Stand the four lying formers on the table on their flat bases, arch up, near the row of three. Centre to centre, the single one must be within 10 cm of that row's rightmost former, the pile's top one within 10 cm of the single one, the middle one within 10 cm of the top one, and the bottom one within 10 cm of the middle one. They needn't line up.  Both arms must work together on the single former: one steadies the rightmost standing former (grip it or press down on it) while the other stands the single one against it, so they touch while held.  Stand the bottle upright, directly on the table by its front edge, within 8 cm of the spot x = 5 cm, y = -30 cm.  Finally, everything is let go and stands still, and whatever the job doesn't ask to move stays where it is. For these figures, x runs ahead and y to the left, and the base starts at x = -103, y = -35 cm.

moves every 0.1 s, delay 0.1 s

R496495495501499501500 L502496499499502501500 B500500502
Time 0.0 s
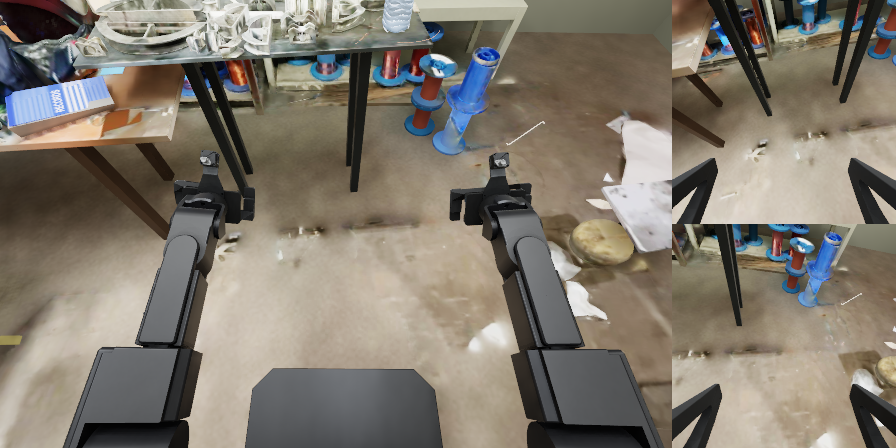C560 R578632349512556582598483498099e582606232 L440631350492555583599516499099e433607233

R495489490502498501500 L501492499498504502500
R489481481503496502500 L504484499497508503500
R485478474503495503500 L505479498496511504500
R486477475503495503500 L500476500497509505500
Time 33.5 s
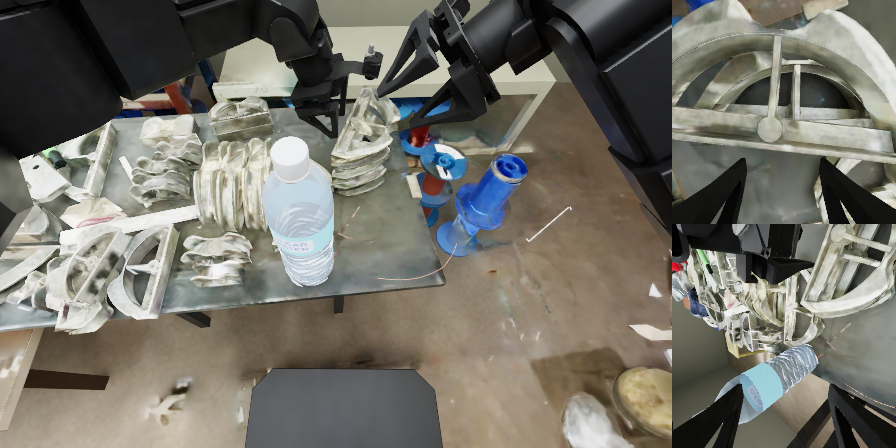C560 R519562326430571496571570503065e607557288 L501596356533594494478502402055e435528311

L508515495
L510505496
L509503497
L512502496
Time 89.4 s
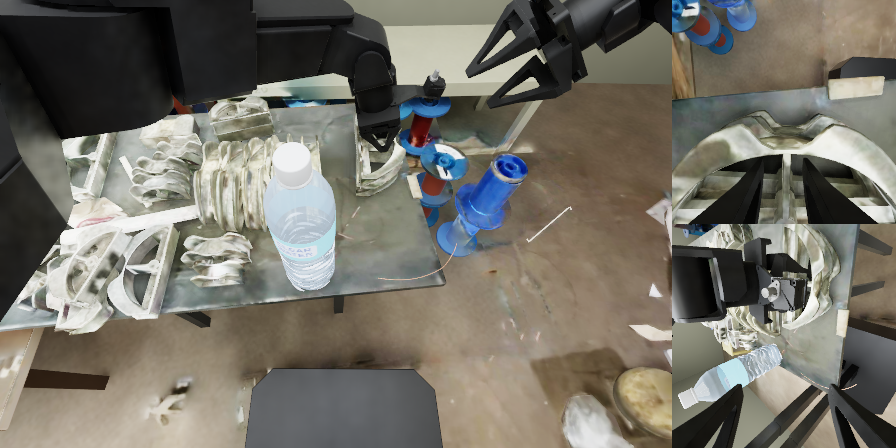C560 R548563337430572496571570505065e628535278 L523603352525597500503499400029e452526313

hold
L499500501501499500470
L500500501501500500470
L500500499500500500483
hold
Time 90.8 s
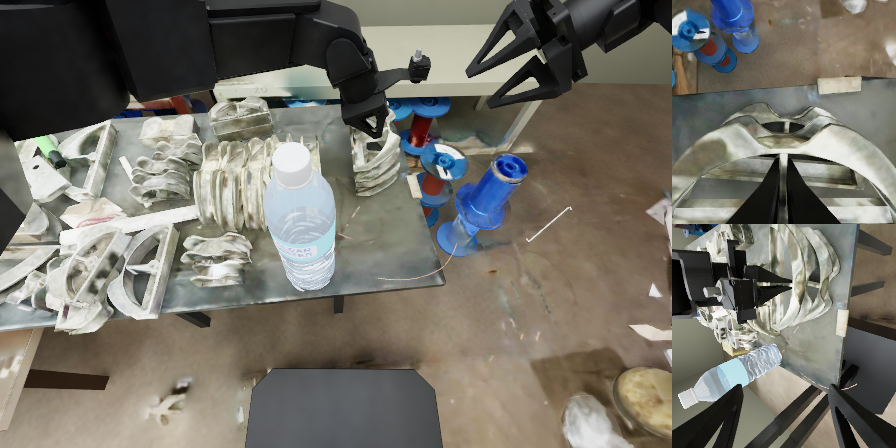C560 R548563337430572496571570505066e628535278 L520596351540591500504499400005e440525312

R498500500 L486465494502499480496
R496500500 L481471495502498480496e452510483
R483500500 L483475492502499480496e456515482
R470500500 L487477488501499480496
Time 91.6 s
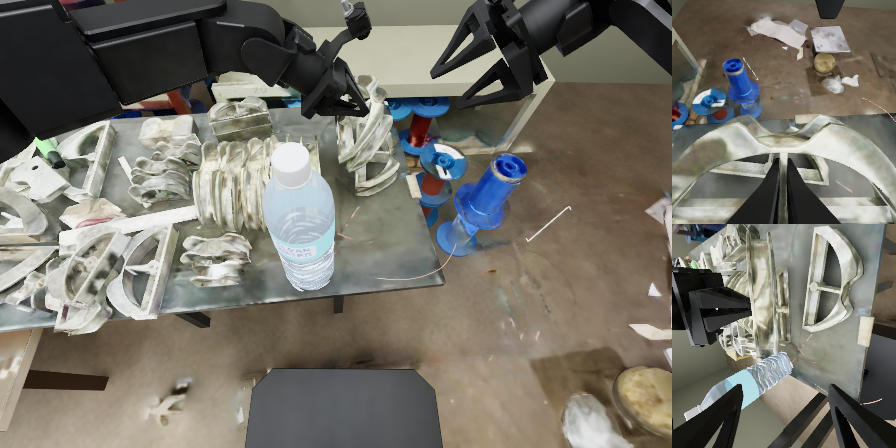C560 R535564338430571497571570502066e621539284 L512579346579561504506499400005e415531302

R455500497501497500500e469515522 L491486496501499492496
R457497496501497502500 L493487497501500493496
R467506494500497501500 L496488499502500495496
R475510496 L496491502
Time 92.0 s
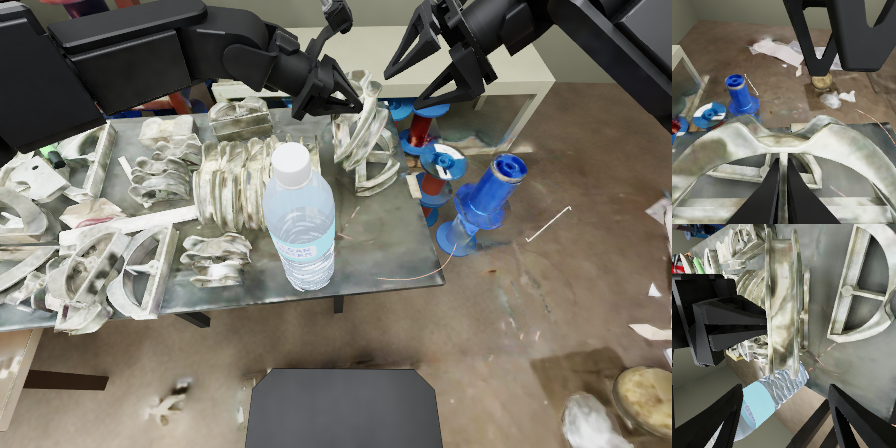C560 R520564338430571496571570504066e611543292 L510576345585553504506498400005e410533299

R478512496 L497491501
R482510496 L497491502
R485509497 L497491502
R488509498 L497491502
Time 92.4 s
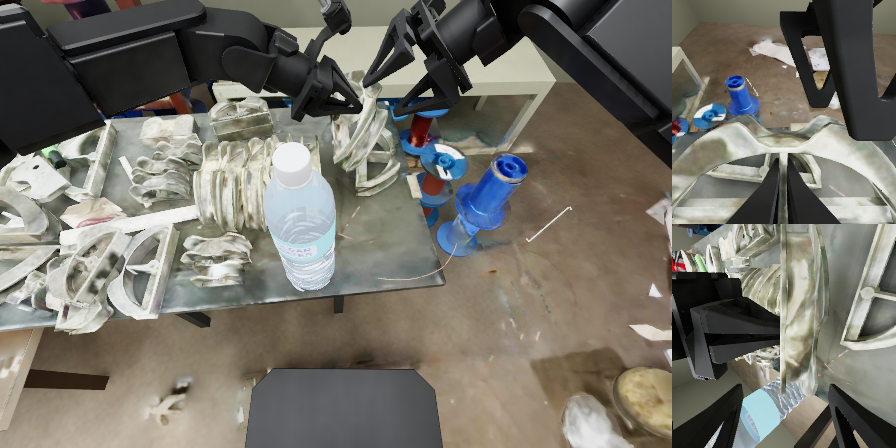C560 R515567337430571496571571505066e607546294 L510576344585553504506498400005e410533299

R488510498e490510503 L497494502
R489510498e490510503 L499496501
R488508497 L500497501
R491503500 L500497501
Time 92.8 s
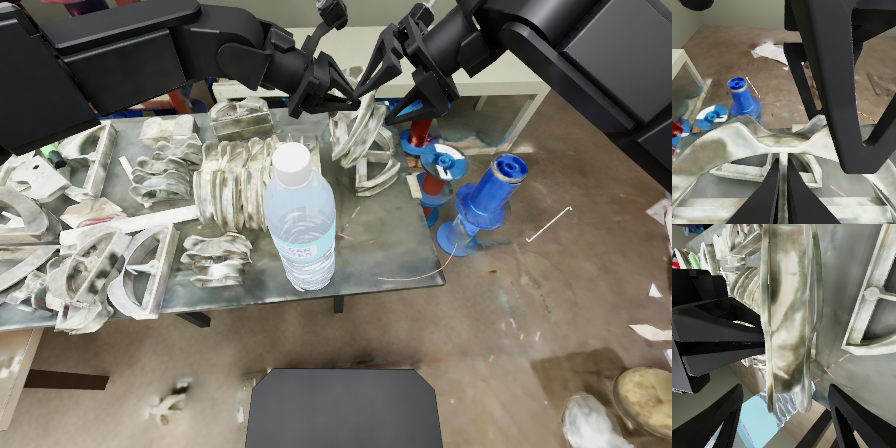C560 R512571336430572495571570505066e605548294 L510575345585552505507499400005e409533299

R492503501 L500497500
R491505500 L500498500
R492504499 L500498501
R493503499 L499499501
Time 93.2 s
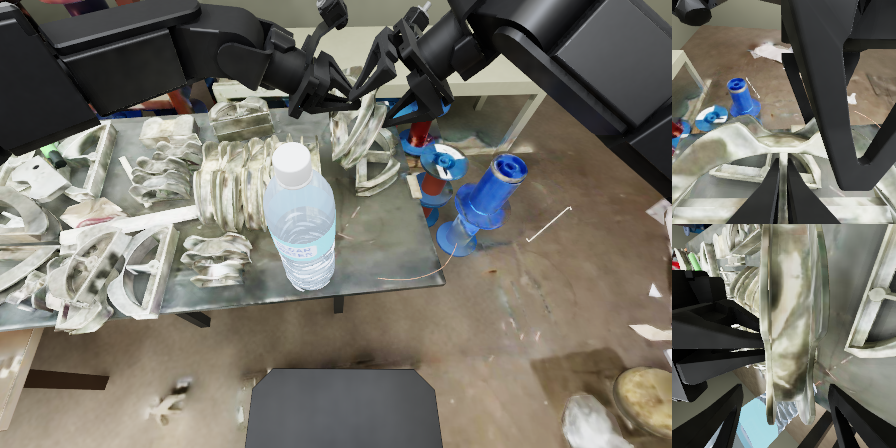C560 R511572336430571495571570505066e604549294 L510574344585552505506499400005e409533299

R495501500500499500460 L499499502
R495501500500499500460
R495501500500500500460
R495501500500500500469
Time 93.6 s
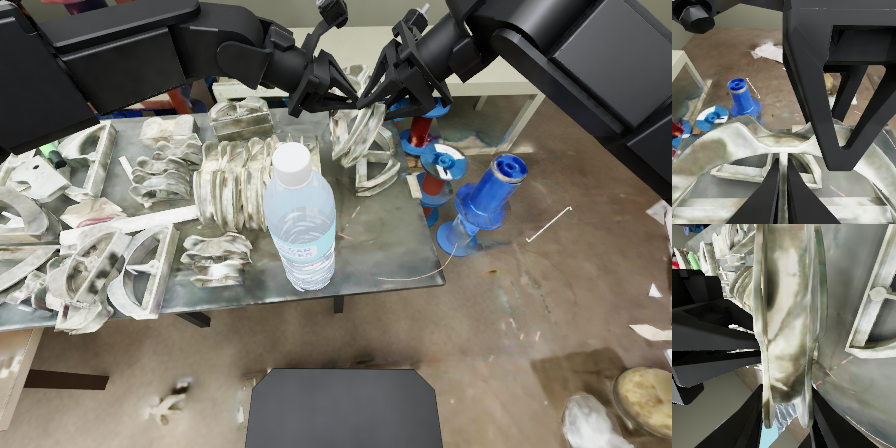C560 R511572336430571495571570505031e604549294 L510574345585552505506499400005e409533299

R495500499500499500471
R496500499500499500471
R497499500500499500471 L502500500
R497499499 L502500499
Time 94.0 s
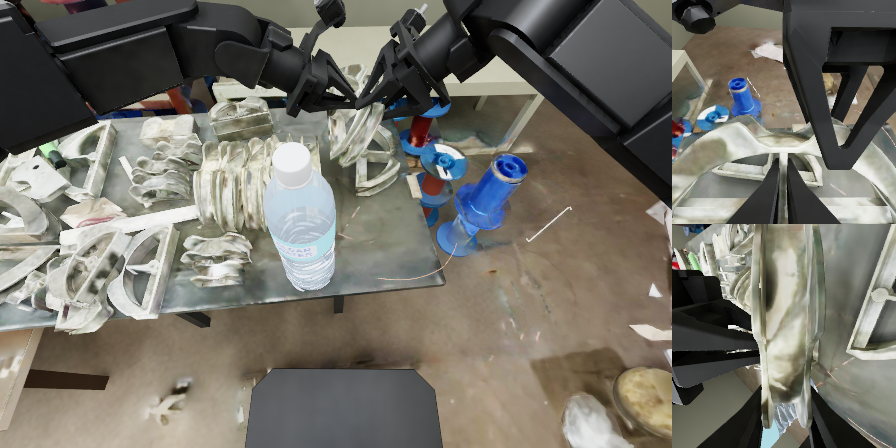C560 R511572337430571495571570505030e603549295 L509574345585552505507499400005e409533299

R498499499 L502500499
R498499499 L502499499
R498499499
R498499499
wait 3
L501500499500500500514
L501500499500500500514
L501500499500501500512
R503497501
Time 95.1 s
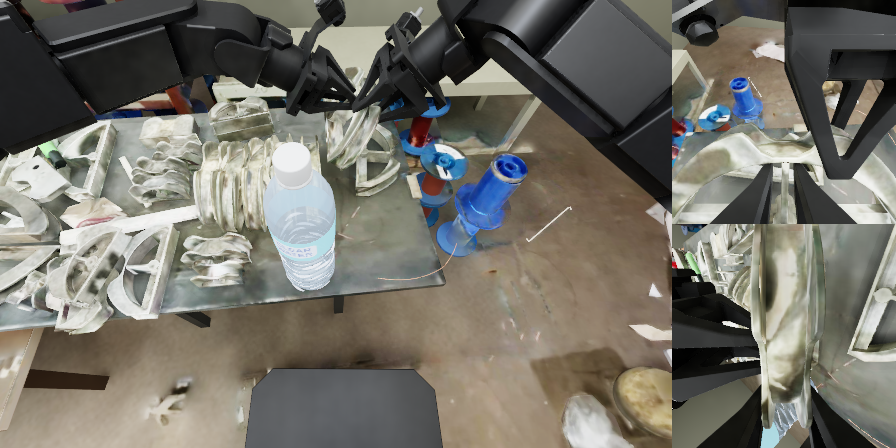C560 R510573337431572495572570504030e603550295 L509574345585552506507500400016e409532298

R503497501
R502498501
R502499501
R502499501 L493497499
R502499501 L486492498
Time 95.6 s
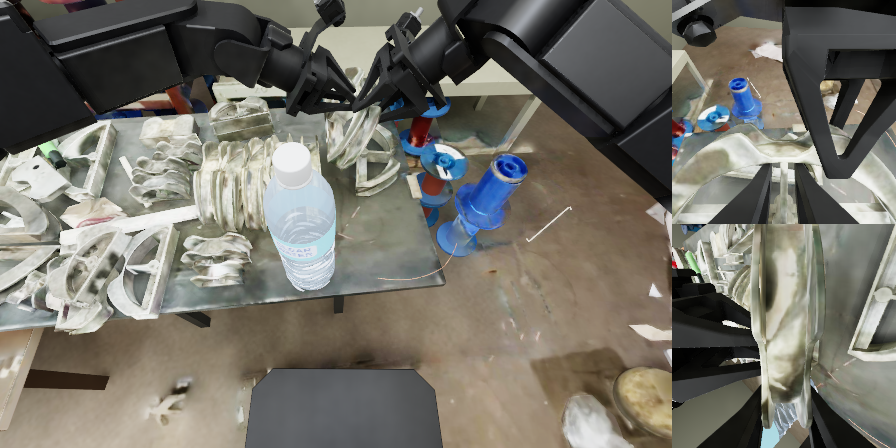C560 R510573336431572495572570505030e603550295 L509574345585552505506500400017e408532298

R501499500501501498490 L473486500499499502500
R501499499501501495490 L463482502500499504500
R500497499502500495490 L467488503501499505500
R497491500503499490490 L468496505500499510512
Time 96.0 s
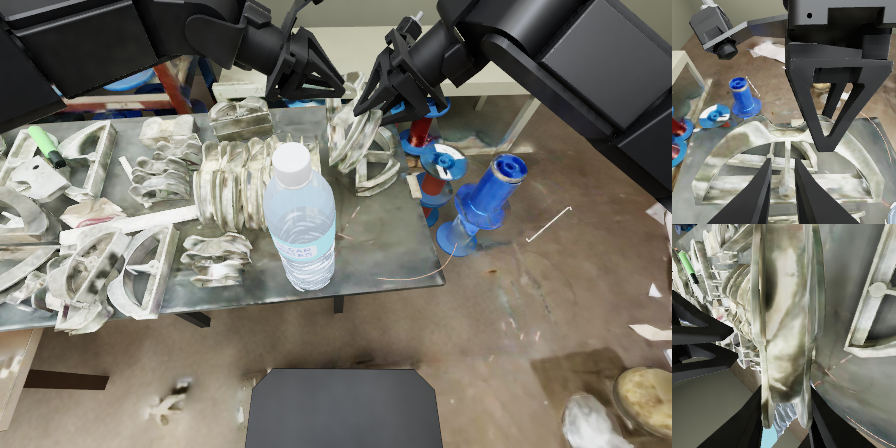C560 R510575335434575494575566503030e601547297 L500566346584554506506501400017e405526296

R494488499504499485490 L466499505498501516512
R489484497506497482490 L461496512499500519508
R488485494505496481490 L458497518500498521500
R490487494504497480490 L460501516499498521500
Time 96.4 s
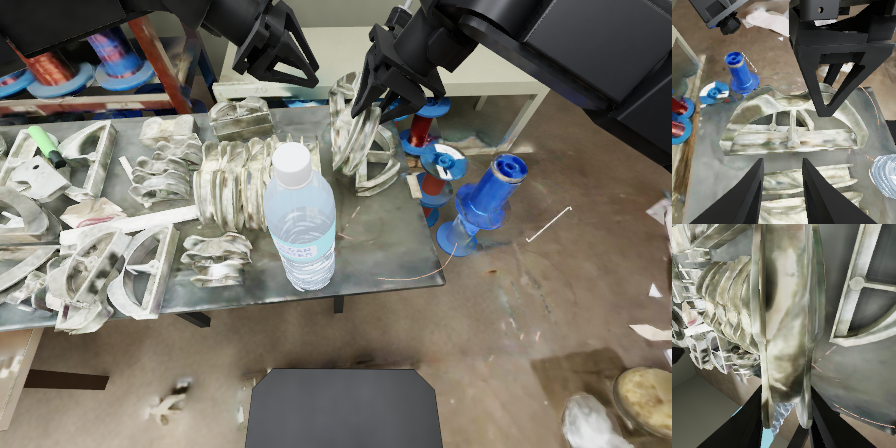C560 R509572333454588495588547505030e595536303 L490563347569572501501501400029e404517296

R492489496505498480490 L464501514499499521500e505481503
R492489496505498480490 L471500513499500520500e510483506
R492489496504498480490 L481499512499501519500
R492489498505498481490 L486499511499502521500
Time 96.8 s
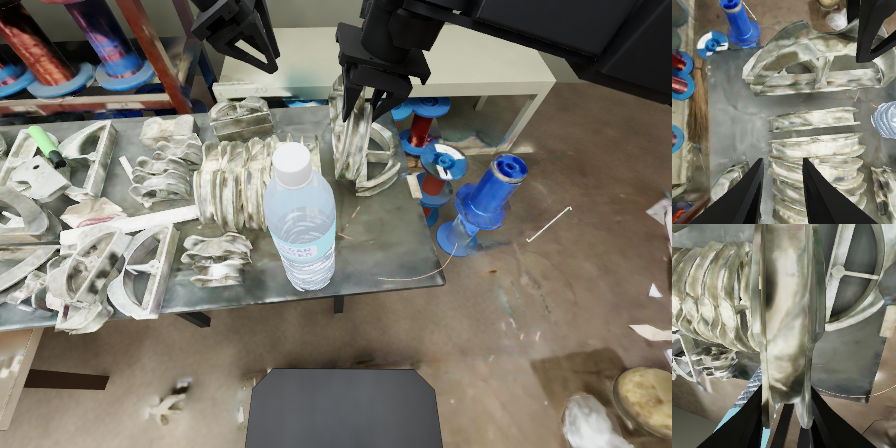C560 R506570329480598496597520509030e583519309 L478562351545589501500501400029e407508298

R494491501505499482490e460448506 L486497512499502520500
R497497504504500486490e469460503 L485499512500501519500
R500499507504501490490 L484500511500500518500
R500507508503502496490 L489501506499500512500
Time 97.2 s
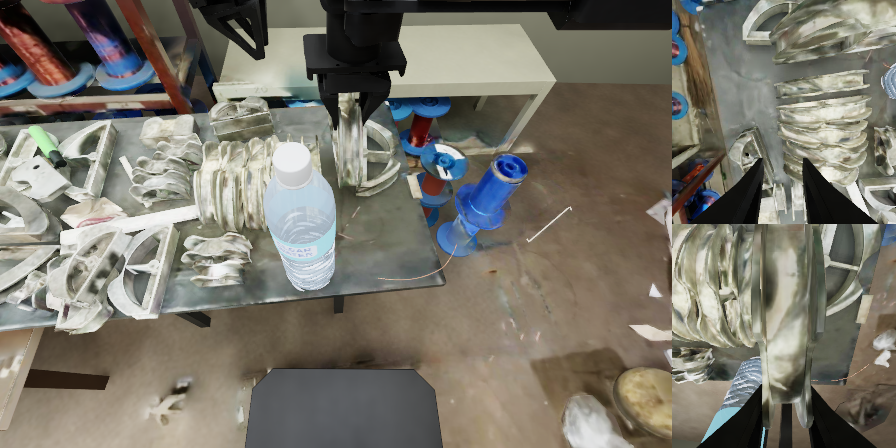C560 R504569327498600497599503512030e572507312 L474560355524597500496501400029e414501301

R501512507502502498490 L493502505499500507500
R499521506 L495504502499499504500e509490502
R497529503 L496505501e508489501
R496537500e492525503 L496502500
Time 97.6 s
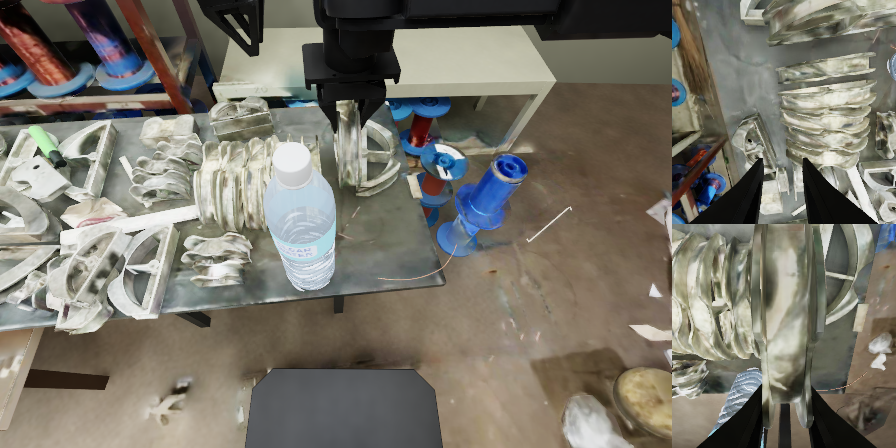C560 R504576329500600500599500511030e570510312 L472560357515599500496500400029e418497302

R495535501e492523502 L498503499
R498525501 L499506498
R499521504 L499504499
R500519504 L499504499
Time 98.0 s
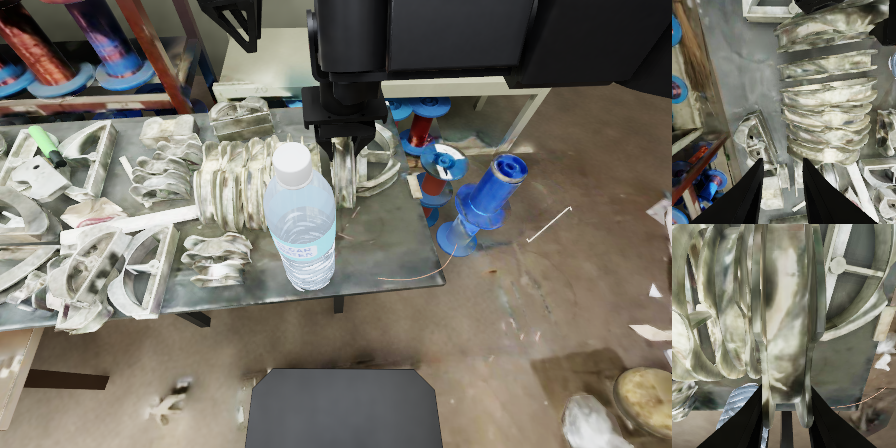C560 R503587328500600499599500511030e568518313 L472560357514599500496501400029e419495302

R499518504 L499504499e504495501
R499517502 L500503500e505495501
R499510502 L498500501
R500508503 L500493503
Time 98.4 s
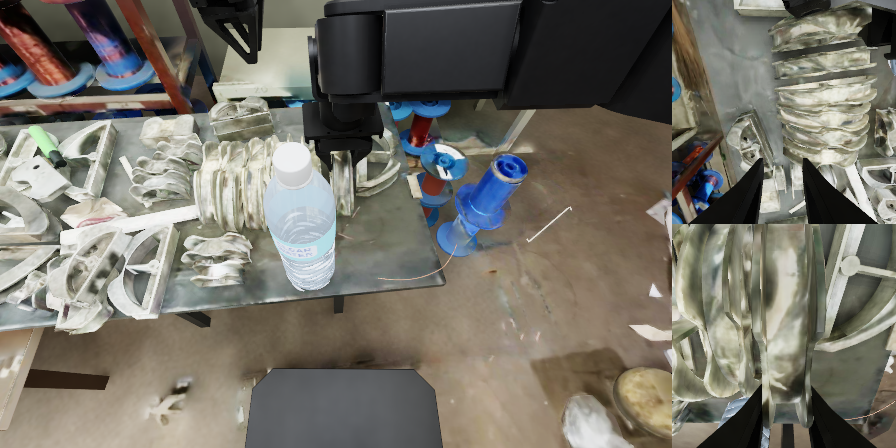C560 R503592328500600499599500511030e568522313 L471563356513599498496498400029e420495303

R500508504 L500495502
R500509504 L500497501
R500510503
R500508503
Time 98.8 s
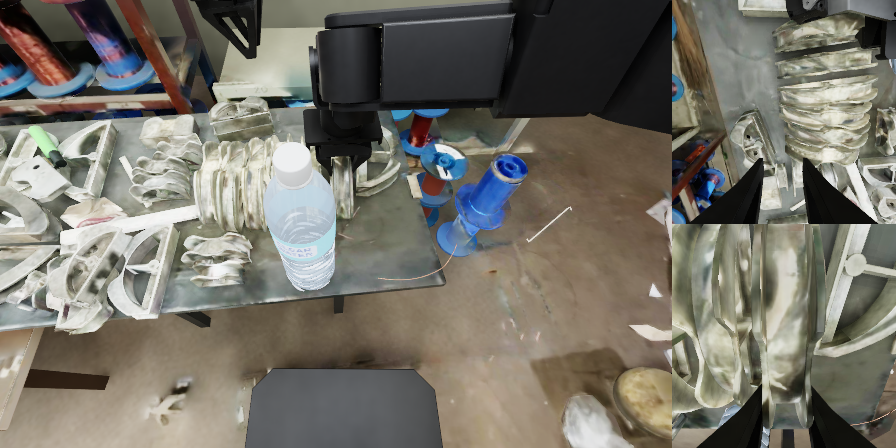C560 R503595328500600499599500511030e568524313 L471561356513599499496499400029e420494302

R500507503
R500506503
R500504504
R500503503
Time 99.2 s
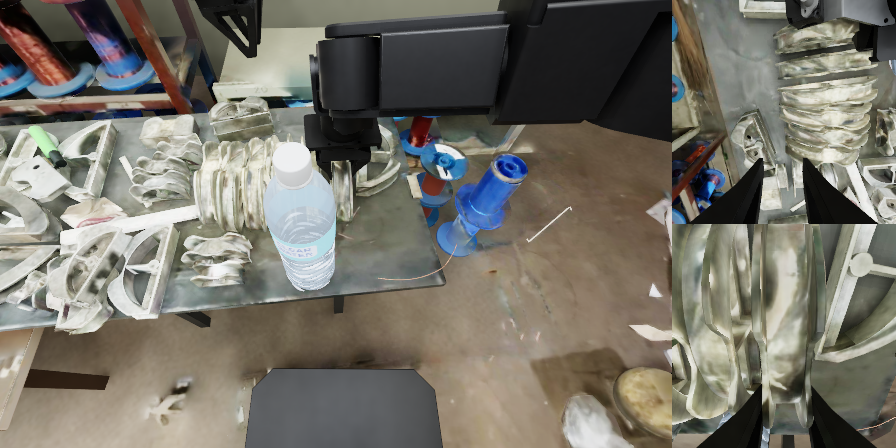C560 R503597328500600499599500511030e567526313 L471561356514599499496500400029e420494302

R500501504
R500501503e496496501
R500501503
R500501502
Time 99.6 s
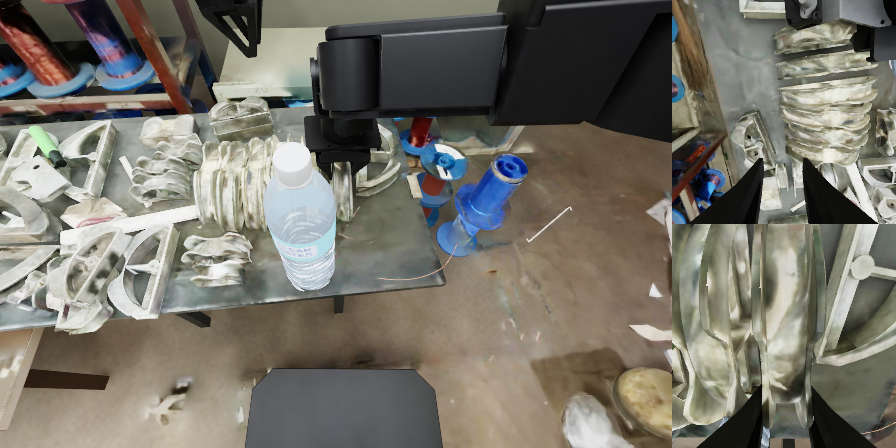C560 R503598328500600498599500511030e567526313 L471561356514599499496500400029e420494302

R499498505
R499498503
R500499502
R500498501
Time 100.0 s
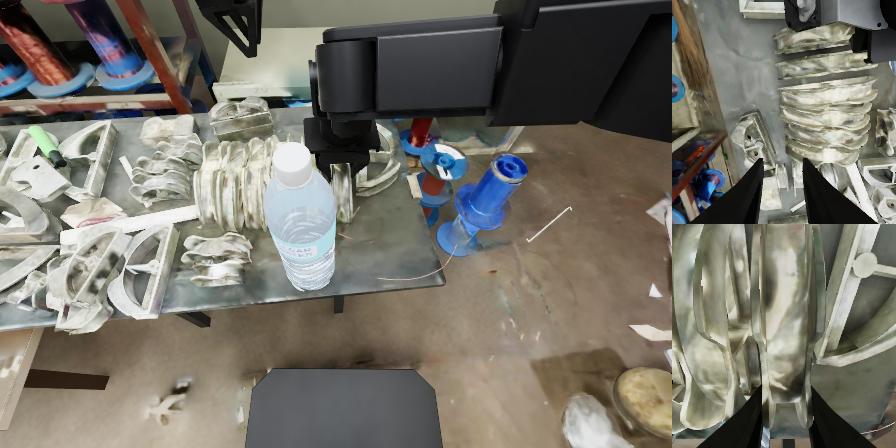C560 R503598329500600500599500510030e567526313 L471561356514599499496500400029e420494302

hold
R500498501
R500498501
hold
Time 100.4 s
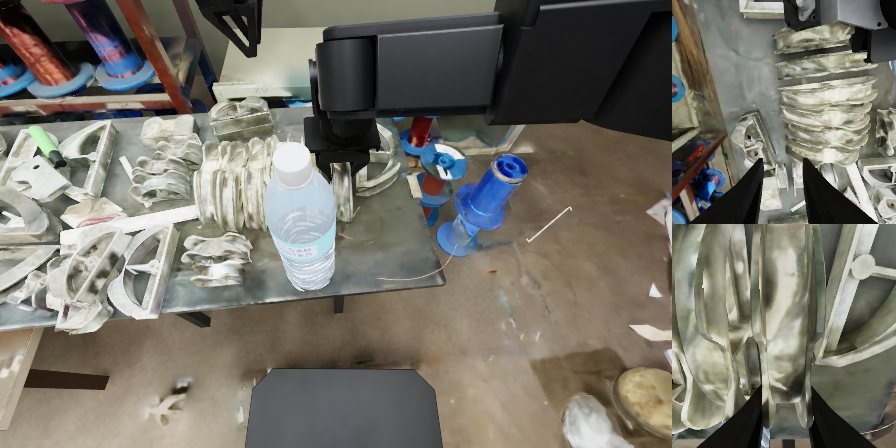C560 R503598329500600500599500510030e567526313 L471561356514599499496500400029e420494302

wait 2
R500500500500500500514
R500500500500500500511
R500500500500500500510
R500502499
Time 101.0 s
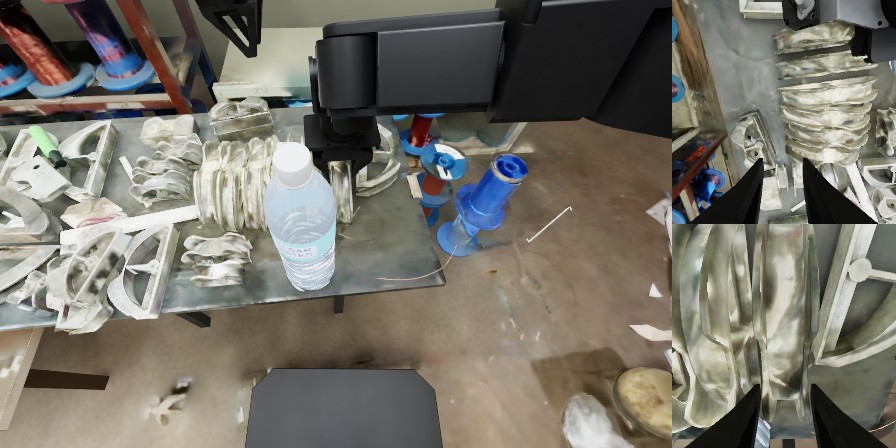C560 R503597329500600501599500510039e567525313 L471561356514599499496500400029e420494302

R500503498
R500503498
R500503498
R501494498
R501485499
R507473501500500503500
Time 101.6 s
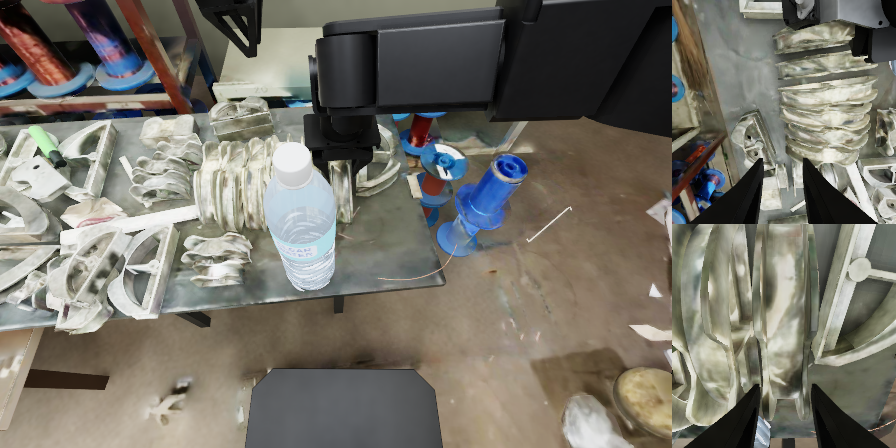C560 R503596329501600499600499510039e568523313 L471561356514599499496500400029e420494302

R514464505501500506500
R517468505501500507500
R526475507501502509527
R528478503500501511527 L501500500
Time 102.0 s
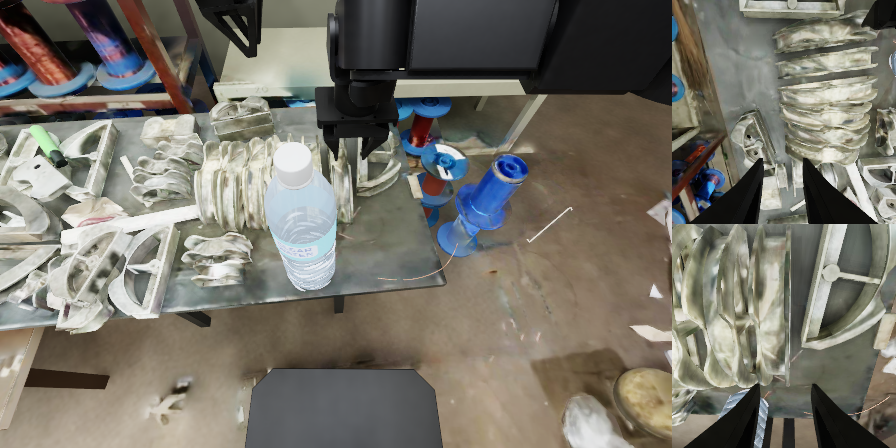C560 R507587330494600500599506510044e576519312 L471561356514599499496500400029e420494302

R535477504500502513516 L501501500
R537479504499502513500 L508504499
R536480503499502514500 L515508497
R536482503499502514500e553515472 L520512496
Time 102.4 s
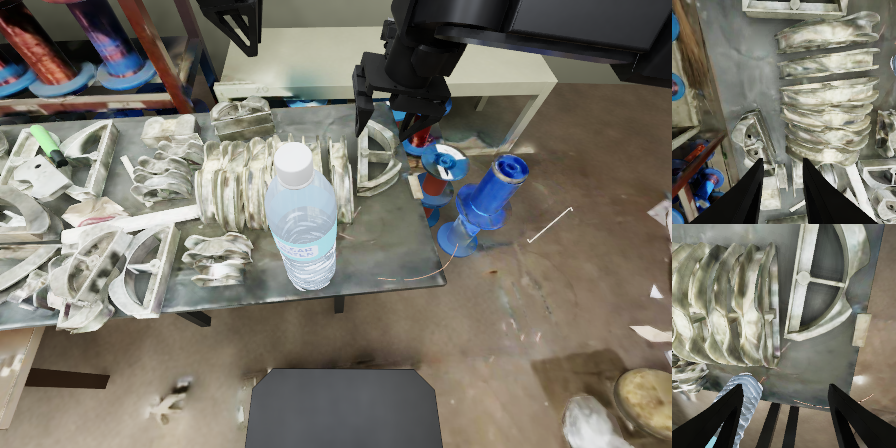C560 R520576333474597500596525509065e596519305 L472561358514599501499501400029e421494303

R524491499499501508500e533516481 L517510495499503500500
R523496500499502508500 L524516493498503500500
R524491500500500511500 L530521493
R538489503499503513500 L540524490498503501500
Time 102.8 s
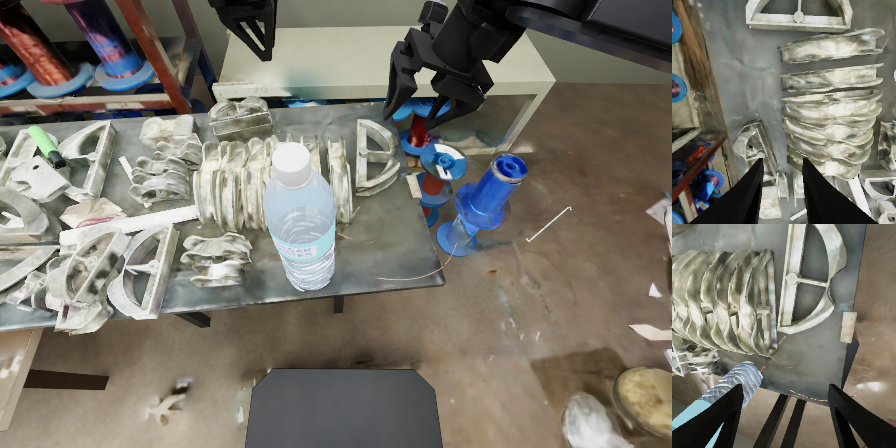C560 R527572333460592498591540510065e609523297 L479565357514599501500501400029e424495304

R531495503499504508500 L528518490498503500500
R525496502499503508500e523515478 L527516492
R525494502498501511500e523518475 L530518493
R538494507499504512500 L539523490
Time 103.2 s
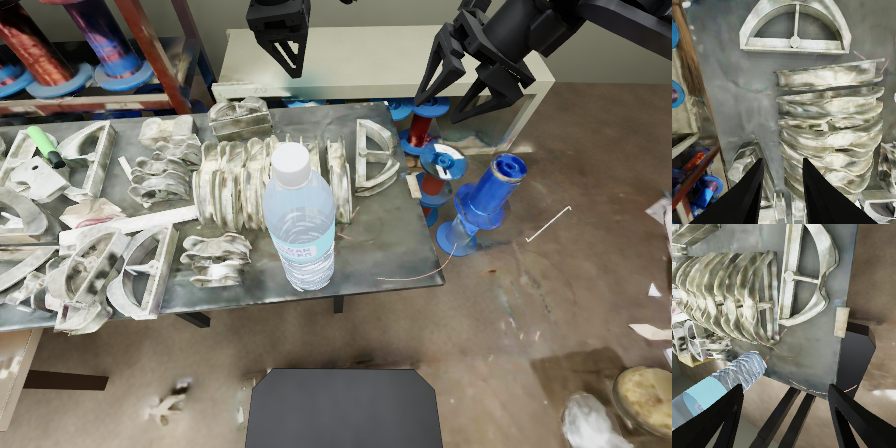C560 R536568333447585496584553509065e620526288 L489570356514599501500501400029e430498307

R533497508499506507500 L530519490498503501500
R528496505499504507500 L528518491499503500500
R525495502498501509500 L530520494e518518508
R534496505498504510500 L536525491e523523509
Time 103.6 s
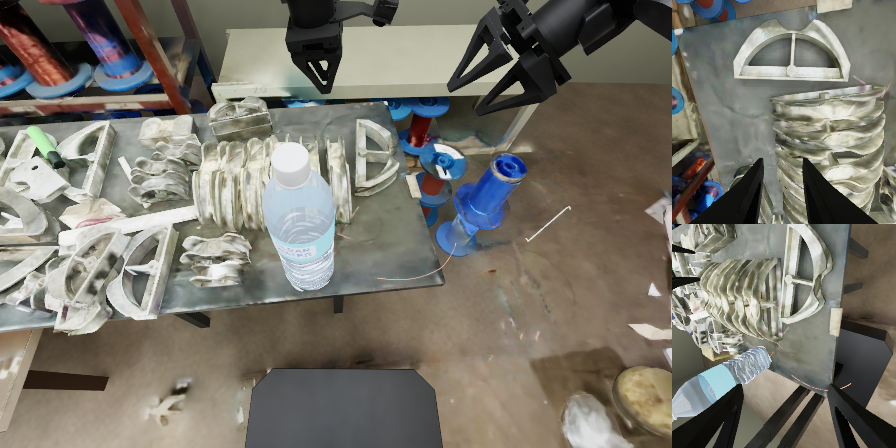C560 R544565335438579496578562508065e626529281 L498575354514599501498501400029e436501310

R529499506498505506500e513512480 L528521491
R520501503499504503500e507512487 L522517493
R510501502500502503500 L519515499
R509500500 L521516498
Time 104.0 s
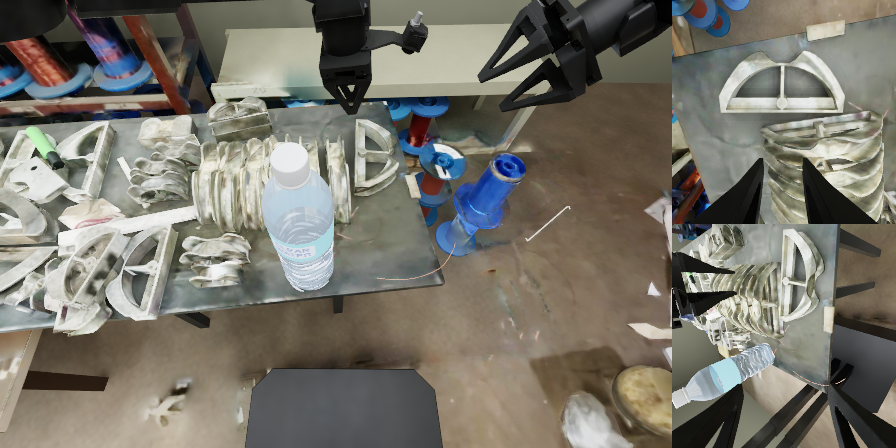C560 R552564336432573497573568505065e630532275 L509581352514599500496501400029e443507312

R510500501 L520518494
R510501500499502501500 L515515495
R510501500 L510511498
R508502500 L509510499
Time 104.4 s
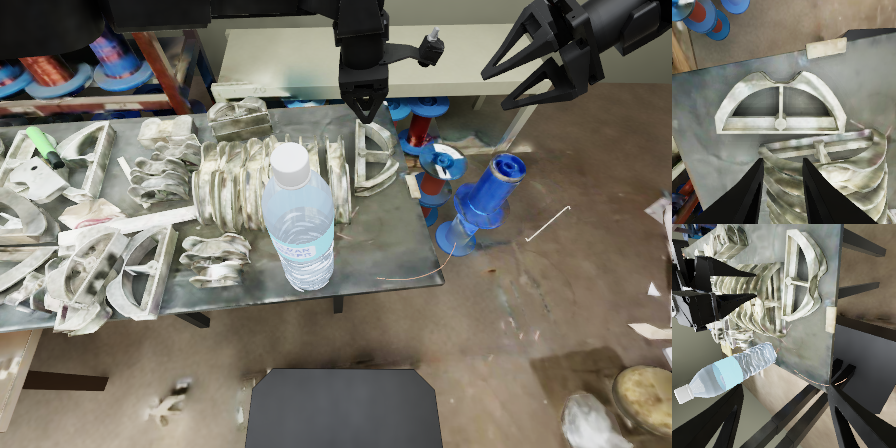C560 R553563337431572497572570504065e631533275 L514585350514599500495500400029e447509313

R507502500e502506495 L509510498
R507502499e502507495 L509511496
R505503500 L509511496
R503502500 L509510496
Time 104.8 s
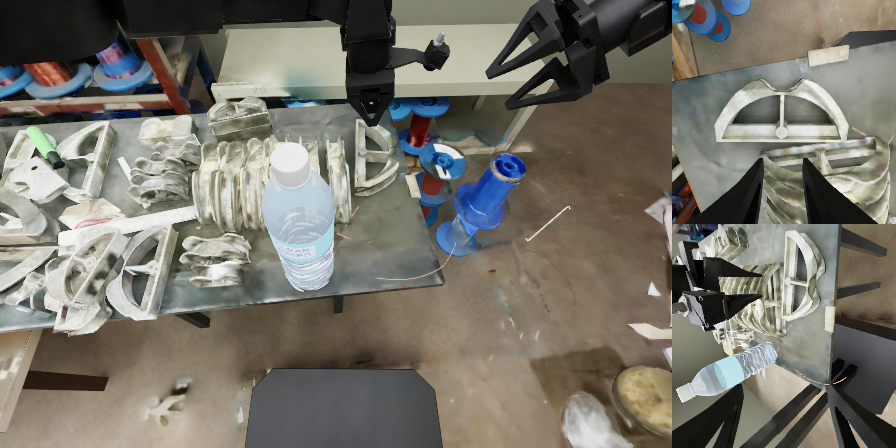C560 R554563337430571497571570503065e631534274 L516587350514599500496500400029e449510313

R503501500 L508509497
R503501500 L506508497
R502500500 L504507498
L503506498
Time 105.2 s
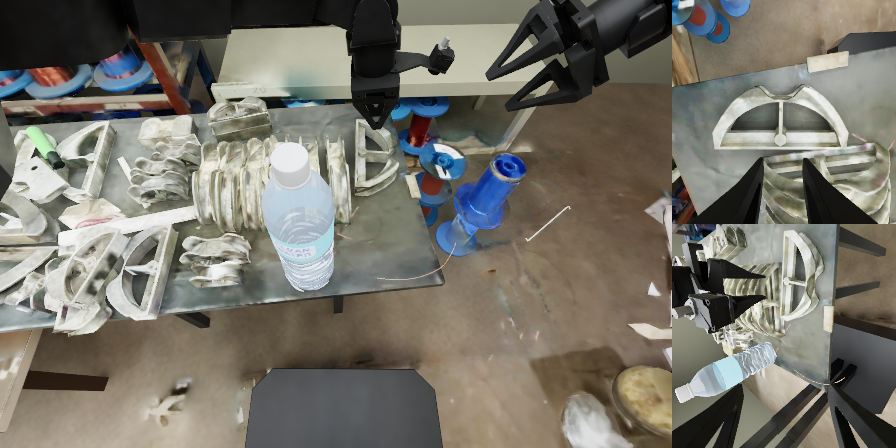C560 R555564337430572497571570503065e631534274 L518588350514599500496500400029e451511313

L503505498
L503506497
L503506497
L502504498
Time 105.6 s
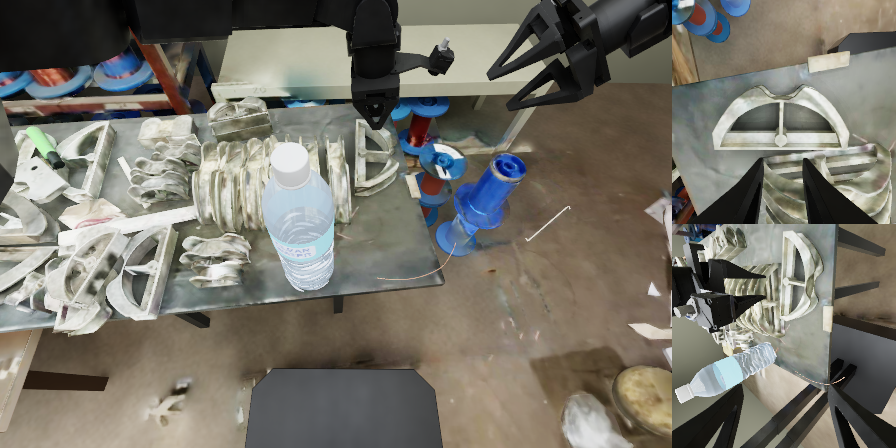C560 R555564337430572498572570503065e631535274 L518588350514599500496500400029e451511313

L501502499
hold
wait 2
L502509501
L503519503
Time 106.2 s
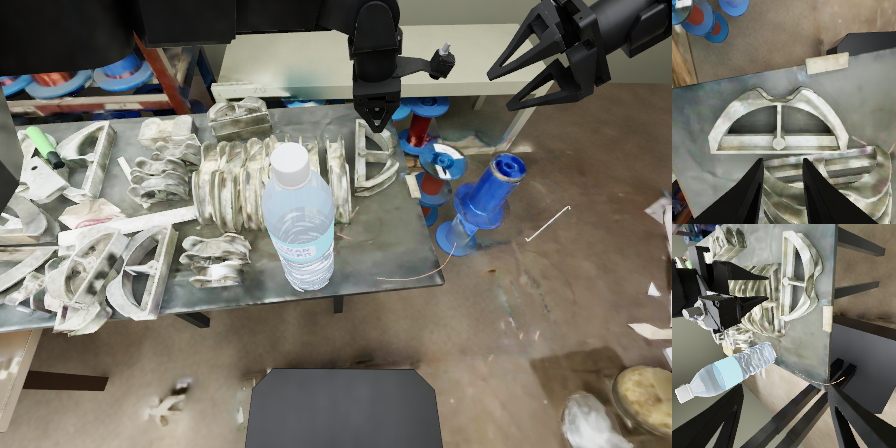C560 R555564337430572498572570503065e631535273 L519589350514599500496500400029e452513314

L504530502
L503532502
L502528502
L501522503499500501500
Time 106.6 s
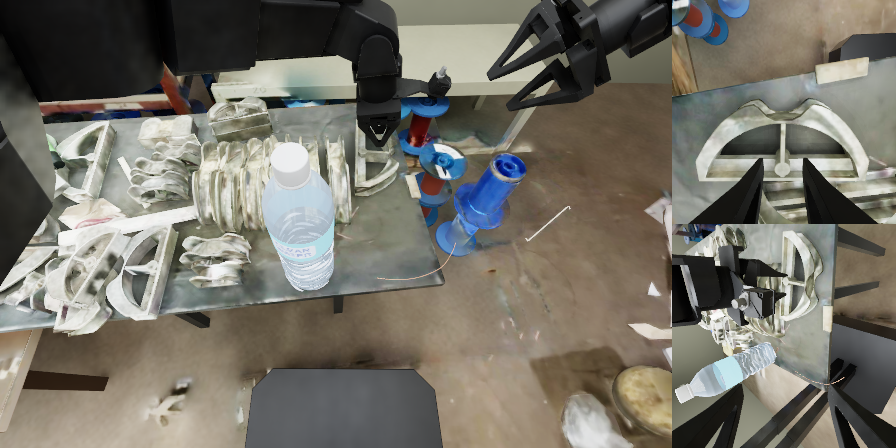C560 R555564337430572498572570503065e631535273 L521601351515599499496500400029e456519314

L500511502
L499510502
L500510501
L500512500
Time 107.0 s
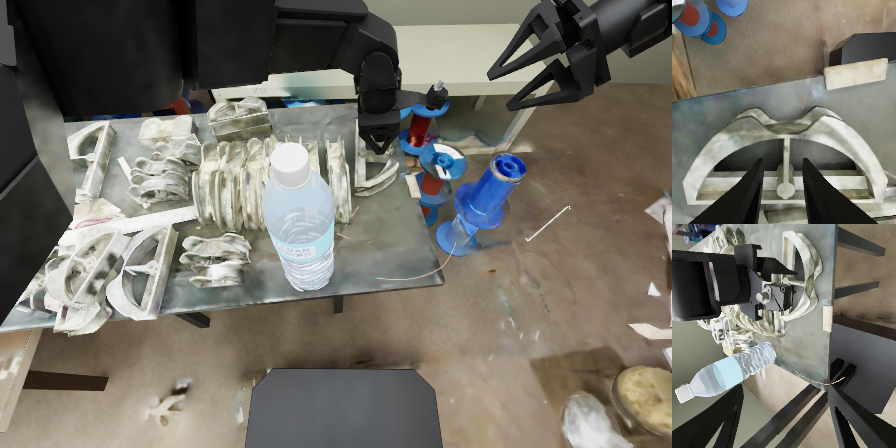C560 R555564337430572498572570503065e631535273 L522605352515599499496500400029e459523314

L501511498e501512499
L500509500e500510499
L502507499
L500503501
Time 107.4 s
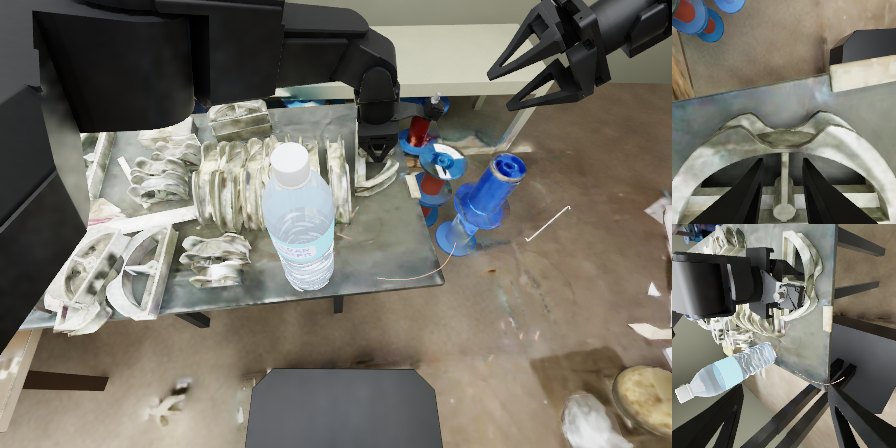C560 R555564337430572498572570503065e631535273 L521609351514599499495499400029e460526314

L501502501
L501505501
L501504500
L500502499
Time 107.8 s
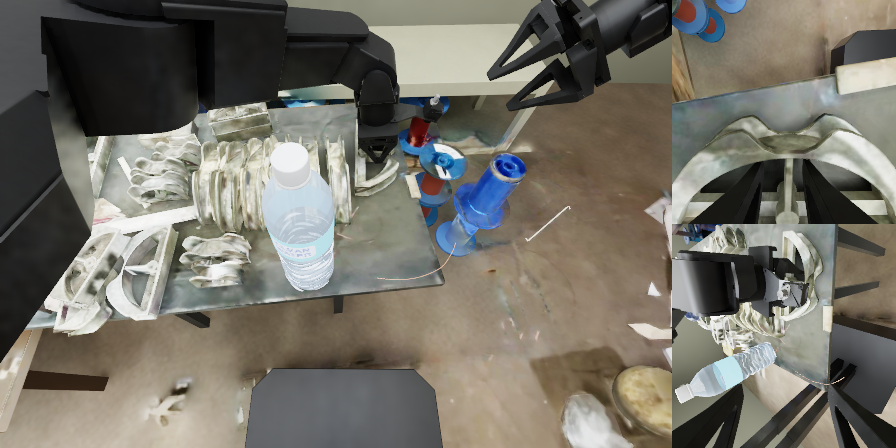C560 R555564337430572498572570503065e631535273 L522611351514599499495499400029e460527313

hold
hold
L500500500500500500470
L500500500500500500470
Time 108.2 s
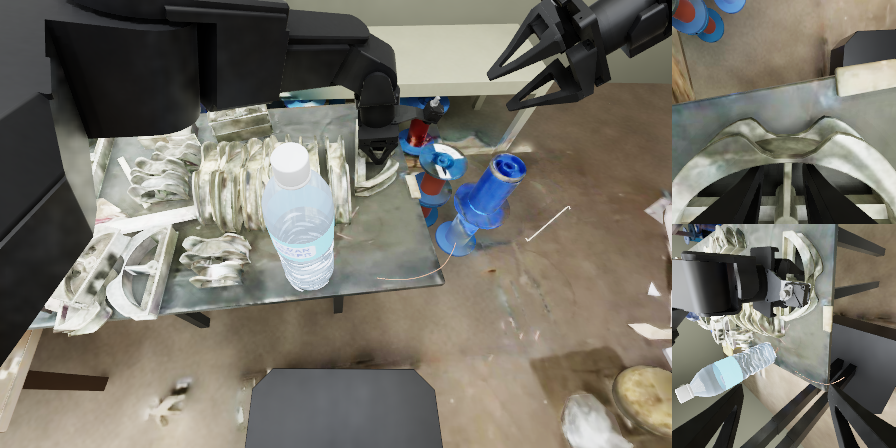C560 R555564337430572498572570503065e631535273 L522611351514599499495499400017e461527313

L500500500500500500483
hold
hold
hold
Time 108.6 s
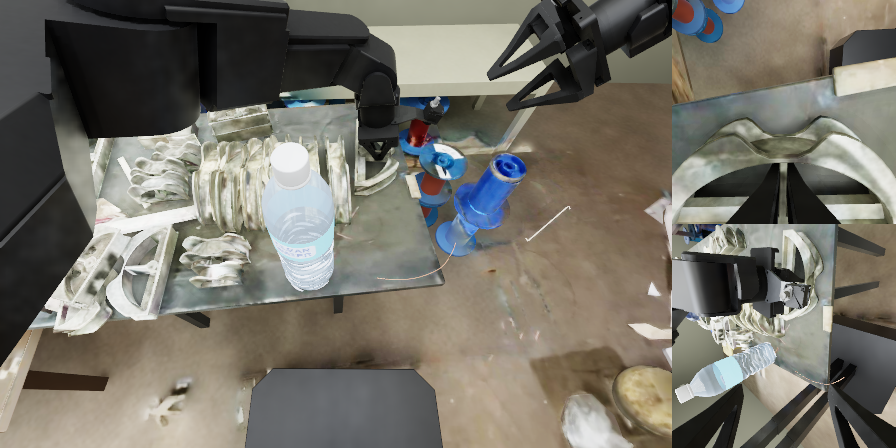C560 R555564337430572498572570503065e631535273 L522611351514599498495499400005e459527313

L500491500500500498496
L501483500500500495496
L500470501500500492496
L499457503500500489496
L496452509502499490496
L496452507502498487496
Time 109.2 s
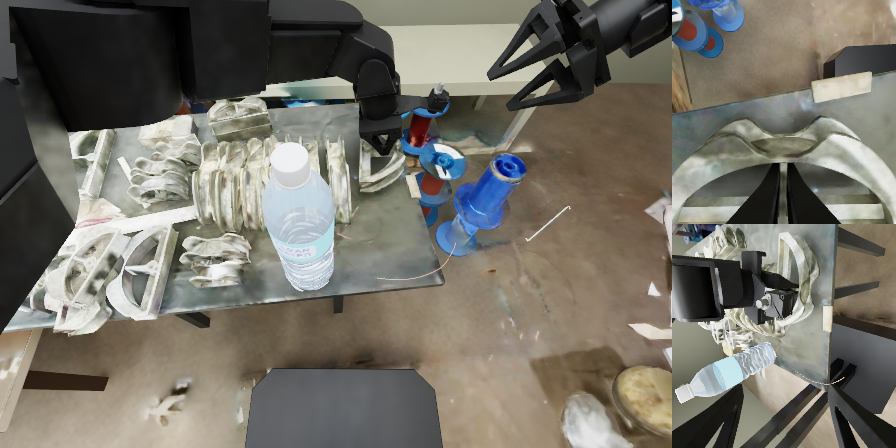C560 R555564337430572498572570503065e631535273 L524603350524597497494498400005e455524314

L498454500501499483496e459492496
L496468498500500488496e468497496
L495475498500498486496
L497479494500498483496
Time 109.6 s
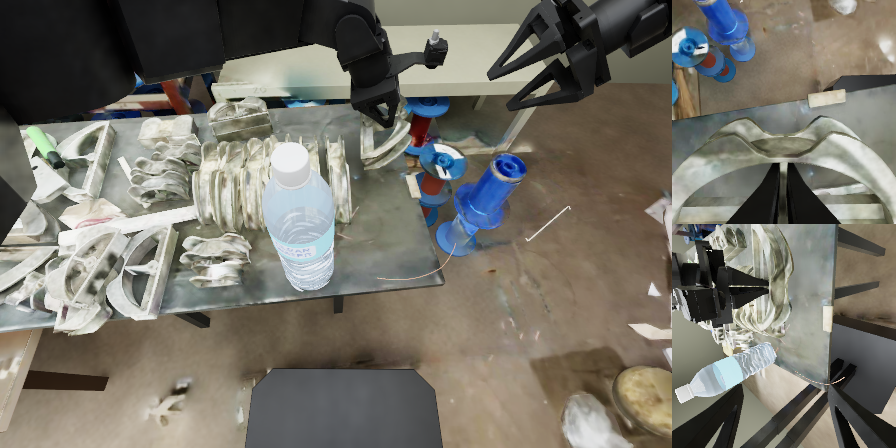C560 R555564337430572498572570503065e631535273 L524589351541591498497499400005e443521313

R495500500 L493475492500498480496
R490500500 L491475494500497480496
R475500500 L492477493501498482496
R461499500 L494478492501499483496
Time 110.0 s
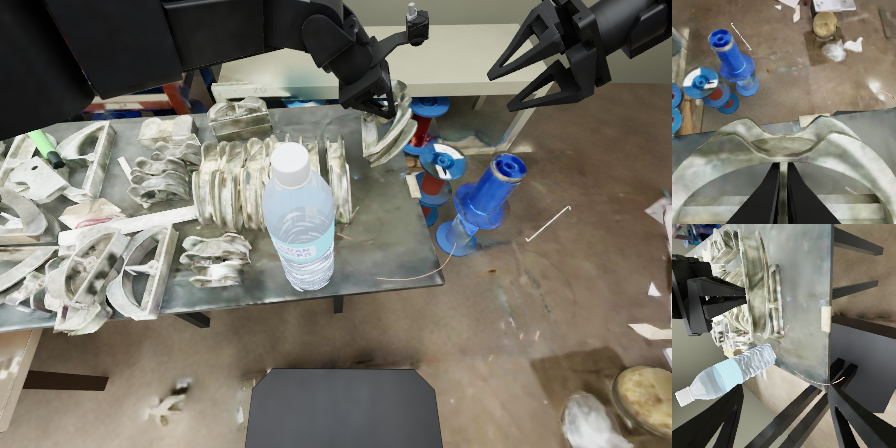C560 R555564337431572499572569500065e630535274 L523582348563577500500500400005e431524310

R457498498501496502500 L496481494500499487496
R458497498502496501500e479514521 L495485496500499490496
R460499499e477515521 L495486498501498491496e484509492
R454497497501497503500 L494486498501498492496
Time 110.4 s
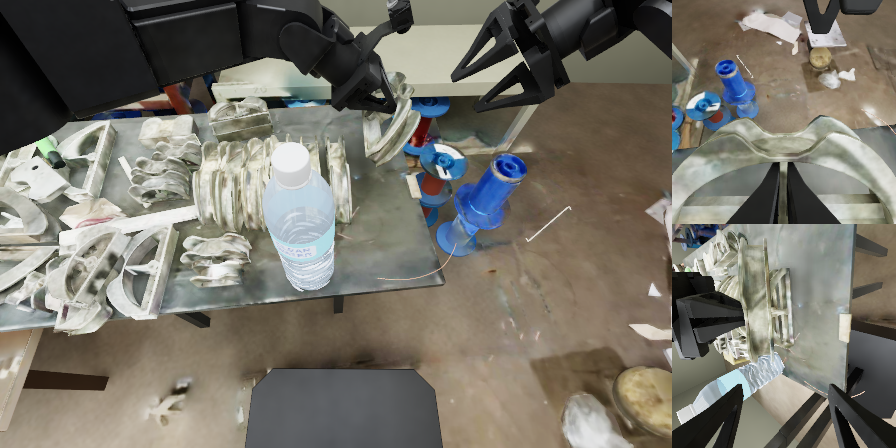C560 R541565338431572500572569500065e624539281 L523577346576565501502499400005e424528307

R459505496500497502500 L495489498500499494496
R469509496 L495492500
R475510497 L496492501
R481507497 L496491502
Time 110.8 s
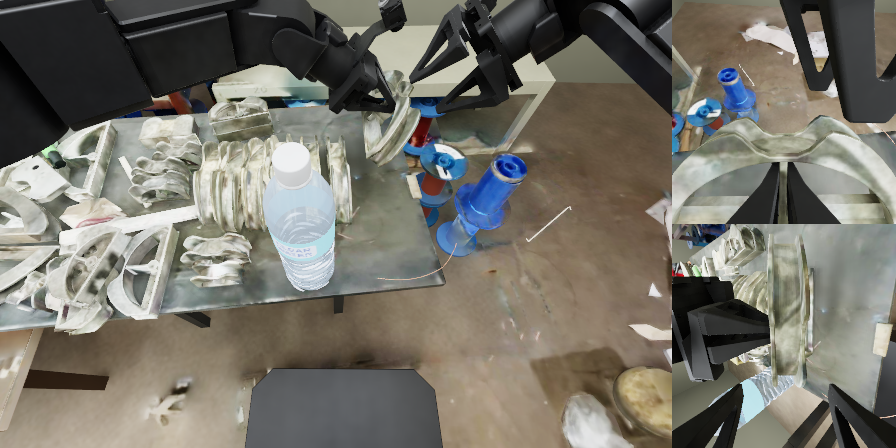C560 R529567338430571499571570501065e617543286 L523576345579562501503498400005e422531306

R484508497 L496491501
R486510497 L495492502
R486511496e490512504 L496493502
R487510496e490512504 L498495502
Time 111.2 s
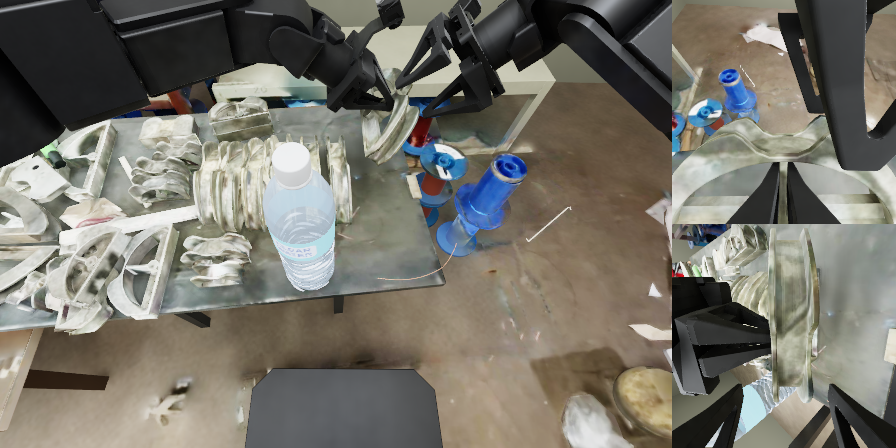C560 R526570338431572500572569502065e615545288 L522576346579561502503499400005e421530305

R486507496 L500495501
R489502499 L500496500
R490501500 L500497501
R489503499
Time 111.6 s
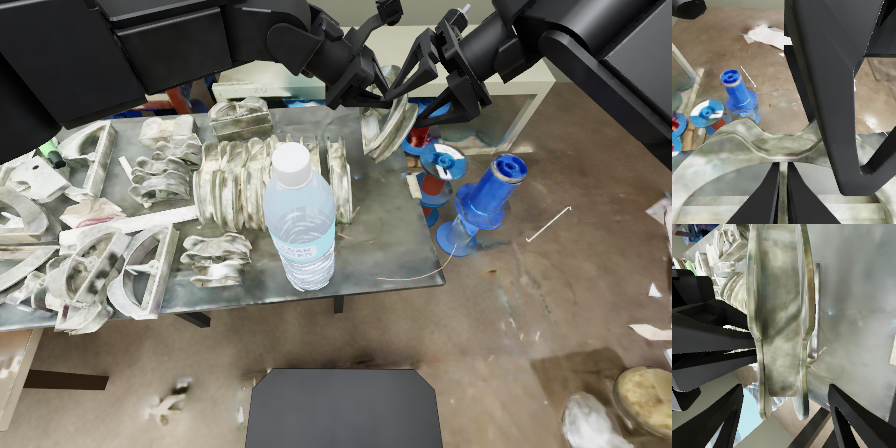C560 R524572337430572498572570502065e613548288 L522575346579561502503499400005e421530305

R491503499
R493502499
R495501500500499500460
R495501500500499500460
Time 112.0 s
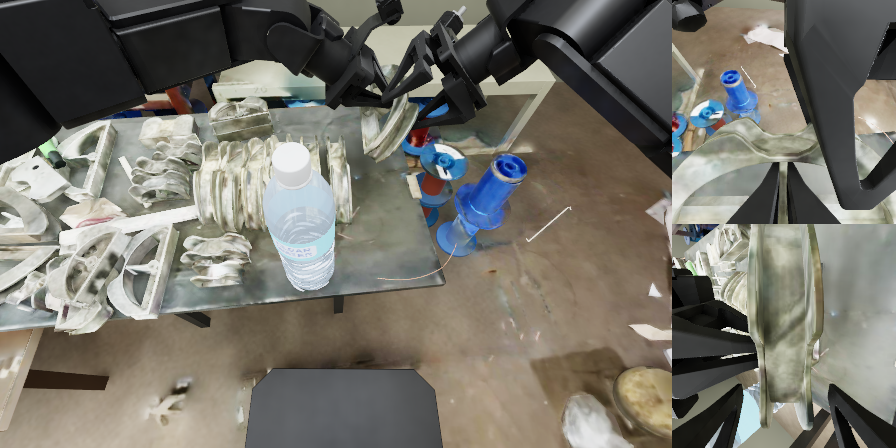C560 R523573337430571498571570502059e612548289 L522575346579561502503499400005e421530305

R495501500500499500460
R496500500500499500469
R497500499500500500471
R498499500500500500471
